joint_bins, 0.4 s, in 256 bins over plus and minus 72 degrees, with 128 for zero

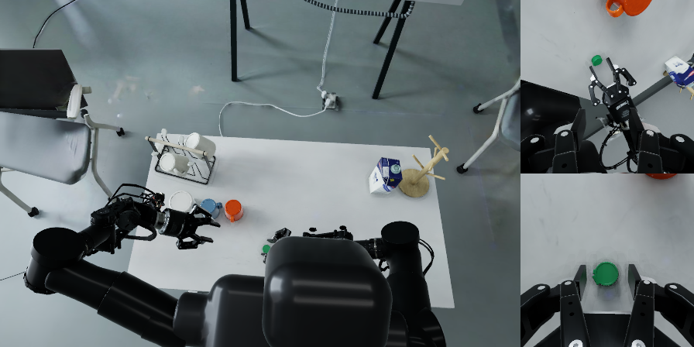R joints 55 -5 -6 90 76 -34 24, 255 45 23, 18 47 -86, 93 -36 0, 50. L joints -97 70 46 -97 -24 -47 22, 256 212 197, 1 -77 -64, 79 -39 48, 50. Camera -9 49 1222, 42 3 -91, 5 -100 -1

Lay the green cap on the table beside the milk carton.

128 129 126 126 128 130 127 143 128 128 128 128 128 128 128 144
